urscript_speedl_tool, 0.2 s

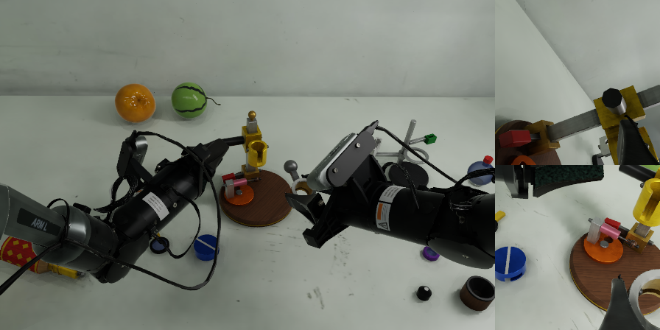R 82 414 403, -63 44 64, 64 -17 75, 34. L -44 409 477, 55 3 84, 38 -90 -22, 25. Camera 527, 1 67 74, 100 -1 0

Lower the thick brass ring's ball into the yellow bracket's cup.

speedl(in_tool([0.056, 0.021, 0.093, -0.14, 0.20, -0.06]), a=5) # right
rq_move(255) # right
speedl(in_tool([0.002, -0.001, -0.001, -0.07, -0.08, 0.39]), a=5) # left
rq_move(193) # left
